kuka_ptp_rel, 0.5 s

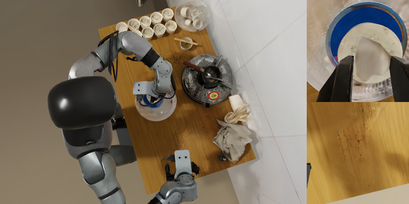R joints -35 -80 24 -14 19 32 71, 240 -217 157, 6 33 -94, 98 -22 -2, 80. L joints -89 43 -88 12 10 -53 -76, 218 75 112, -19 6 -98, 31 95 0, 27. Camera 176 -114 1044, 4 17 -99, 96 -27 -1

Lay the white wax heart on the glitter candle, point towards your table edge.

R: GRIP(81.4)
L: PTP_REL {A1 -0.32, A2 0.08, A3 -0.36, A4 -0.09, A5 0.02, A6 0.07, A7 0.36}
L: GRIP(20.6)
